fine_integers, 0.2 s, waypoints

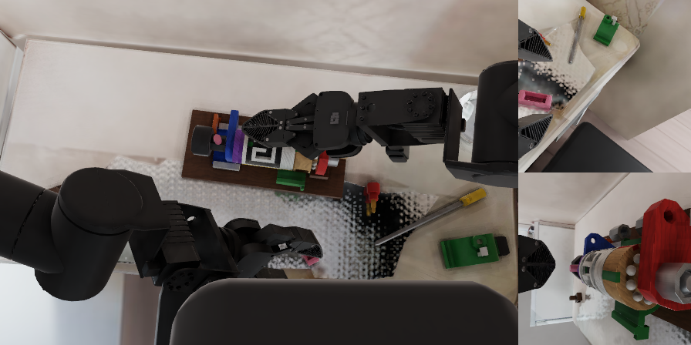R 341 64 139, 2 86 -51, -100 2 -1, 0. L 165 -19 105, -1 -65 -76, -62 60 -51, 64. Camera 135 36 855, 21 2 -98, 9 -100 0
34139,6382,13883,-15707,15996,8870,0,16518,-1943,10461,9014,-25877,9557,6409

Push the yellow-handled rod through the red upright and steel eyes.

34141,6402,13911,-15651,15957,8945,0,19343,-1092,10393,7959,-27173,8661,6422
